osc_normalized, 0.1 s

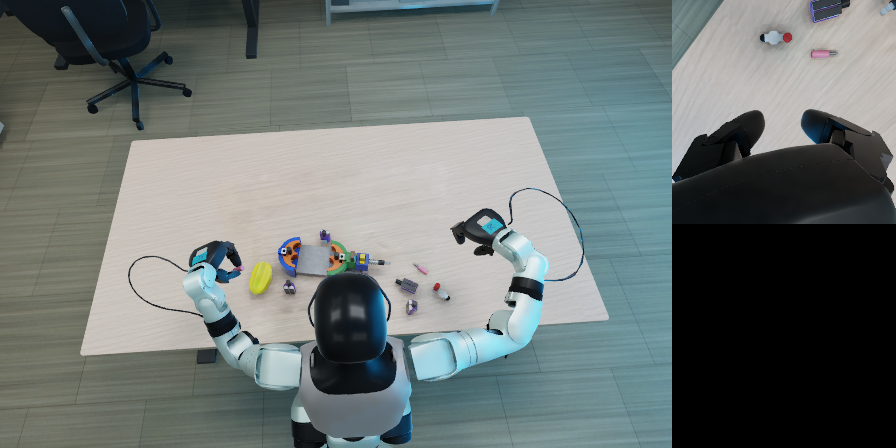R 280 -307 224, 0 1 -100, 70 72 1, 30, tips -12 62 126, -11 101 125, -47 42 56. L 261 281 200, -3 -45 -89, 100 -1 -3, 11, tips 9 71 124, 9 89 127, 46 40 54. Camera -112 27 1105, 47 -1 -88, -5 -100 -2

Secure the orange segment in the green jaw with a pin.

[0.000, 0.000, 0.000, 0.000, 0.000, 0.000, 0.28, 0.000, 0.000, 0.000, 0.000, 0.000, 0.000, 0.000, 0.000, 0.000, 0.001, -0.002, 0.001, 0.001, 0.004, -0.006, 1.00, 0.000, 0.000, 0.000, 0.000, 0.000, 0.000, 0.000, 0.000, 0.000]
